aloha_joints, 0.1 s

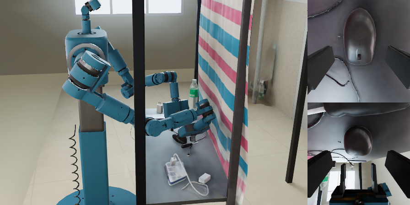R joints 144 -102 67 40 62 -87 -81, 501 -51 58, -22 74 -63, -96 -27 1, 72. L joints -121 -102 147 -85 -23 95 10, 478 35 65, 7 -26 -96, -96 -28 0, 72. Camera 87 -1768 890, 13 93 -34, 99 -14 0
[-2.106, -1.786, 2.568, -1.479, -0.408, 1.661, 0.174, 1.00, 2.522, -1.777, 1.178, 0.706, 1.083, -1.524, -1.415, 1.00]

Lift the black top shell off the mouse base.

[-2.099, -1.789, 2.573, -1.452, -0.403, 1.633, 0.189, 1.00, 2.516, -1.793, 1.167, 0.705, 1.069, -1.506, -1.410, 1.00]
